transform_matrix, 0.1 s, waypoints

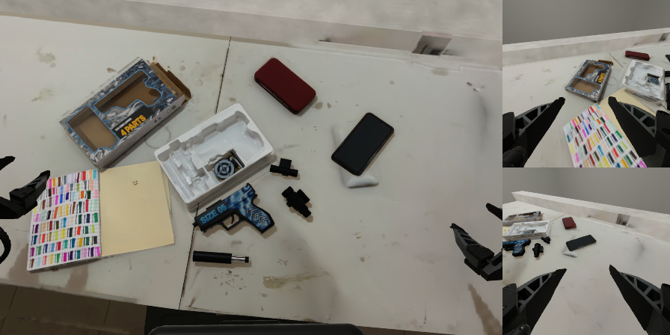R 258 -398 160, 75 33 -58, 40 -92 -1, 82. L 357 419 164, 76 -28 -59, -36 -93 -2, 82. Camera 107 0 806, 36 0 -93, 0 -100 0
right matrix: 0.532 0.400 0.747 0.258 0.226 -0.917 0.330 -0.398 0.816 -0.006 -0.578 0.160; gripper: 0.082
left matrix: 0.540 -0.359 0.761 0.357 -0.227 -0.933 -0.279 0.419 0.810 -0.022 -0.586 0.164; gripper: 0.082

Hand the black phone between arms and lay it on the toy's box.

right matrix: 0.532 0.400 0.747 0.267 0.226 -0.917 0.330 -0.399 0.816 -0.006 -0.578 0.160
